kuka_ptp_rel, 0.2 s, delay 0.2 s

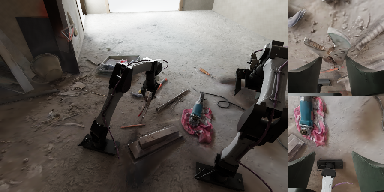R joints -12 86 111 -88 -5 -10, 273 -359 318, 46 0 -89, -2 -100 -1, 87. L joints -23 132 118 -73 -1 -17, 393 137 78, 5 -1 -100, -10 -100 0, 56. Camera -381 -52 790, 72 21 -66, 27 -96 0

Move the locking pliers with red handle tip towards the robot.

L: PTP_REL {A1 -0.12, A2 0.34, A3 -0.98, A4 1.22, A5 -0.22, A6 -0.07}
L: GRIP(15.8)
